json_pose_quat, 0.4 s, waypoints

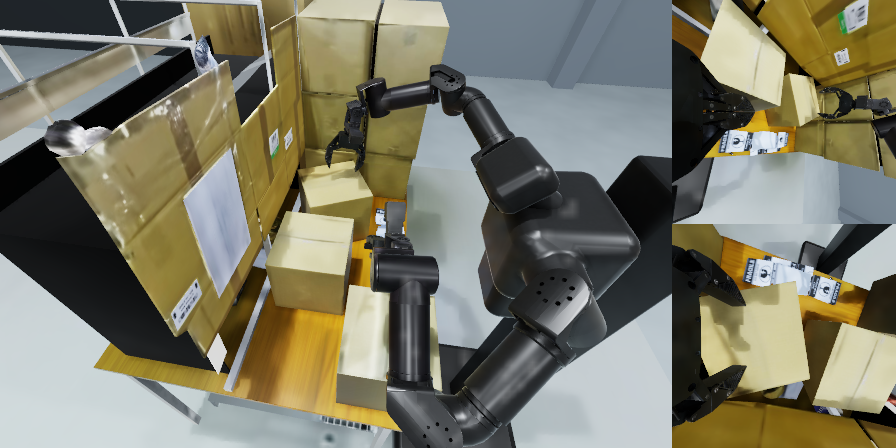R 499 -457 297, 15 22 -96, 95 23 20, 103. L 347 -77 339, 26 -75 -61, -96 -24 -12, 0. Camera 361 552 1041, 11 -69 -72, -99 -16 1
{"right": {"position": [0.499, -0.457, 0.297], "rotation": [0.009, -0.607, -0.784, -0.134], "gripper": 0.103}, "left": {"position": [0.347, -0.077, 0.339], "rotation": [0.227, 0.691, -0.573, 0.377], "gripper": 0.000}}

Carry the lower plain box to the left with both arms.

{"right": {"position": [0.502, -0.536, 0.290], "rotation": [-0.067, -0.582, -0.806, -0.083]}, "left": {"position": [0.340, -0.213, 0.306], "rotation": [0.124, 0.683, -0.581, 0.425]}}
